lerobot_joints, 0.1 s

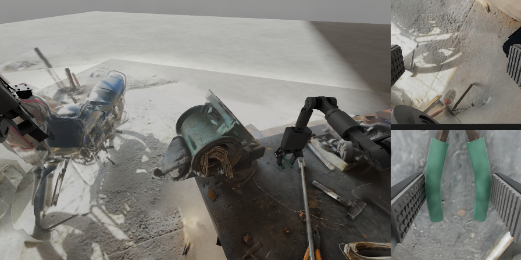R joints -41 70 89 -37 33 89 -6, 667 -435 29, -1 -1 -100, 7 -100 1, 55. L joints 8 62 -86 -115 -98 149 -49, 439 403 409, 28 -2 -96, -66 -73 -18, 81. Torso joints 283. Base. Camera 58 -1 698, 79 0 -61, 0 -100 0
{"right_j1.pos": -41.4, "right_j2.pos": 69.6, "right_j3.pos": 88.9, "right_j4.pos": -37.4, "right_j5.pos": 32.8, "right_j6.pos": 88.8, "right_j7.pos": -6.3, "right_grip.pos": 68, "left_j1.pos": 8.4, "left_j2.pos": 62.2, "left_j3.pos": -85.7, "left_j4.pos": -115.3, "left_j5.pos": -97.5, "left_j6.pos": 149.2, "left_j7.pos": -49.1, "left_grip.pos": 100, "t1.pos": 283.0, "forward.pos": 0.0, "left.pos": 0.0, "turn_left.pos": 0.0}

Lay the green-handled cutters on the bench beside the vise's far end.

{"right_j1.pos": -41.3, "right_j2.pos": 70.1, "right_j3.pos": 89.0, "right_j4.pos": -35.7, "right_j5.pos": 32.4, "right_j6.pos": 87.3, "right_j7.pos": -7.0, "right_grip.pos": 17, "left_j1.pos": 8.4, "left_j2.pos": 62.2, "left_j3.pos": -85.7, "left_j4.pos": -115.3, "left_j5.pos": -97.5, "left_j6.pos": 149.2, "left_j7.pos": -49.1, "left_grip.pos": 100, "t1.pos": 283.0, "forward.pos": 0.0, "left.pos": 0.0, "turn_left.pos": 0.0}
